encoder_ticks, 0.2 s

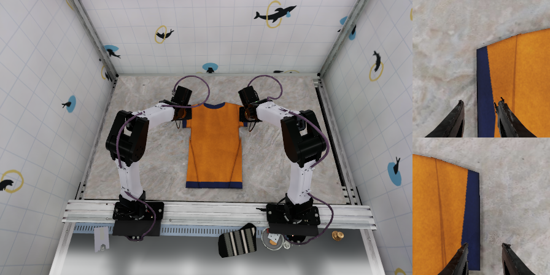R joints 25 114 76 -25 14 21, 441 -161 52, 49 -6 -87, -3 -100 5, 29. L joints -24 113 74 -21 -15 -23, 449 160 64, 56 5 -83, 7 -100 -1, 28. Camera -184 -4 949, 49 4 -87, 3 -100 -3
2331,3345,2908,1762,2207,2284,29,1777,3333,2887,1812,1878,1786,28

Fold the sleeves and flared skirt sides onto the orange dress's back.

2327,3337,2906,1816,2195,2278,29,1779,3332,2885,1811,1877,1787,29
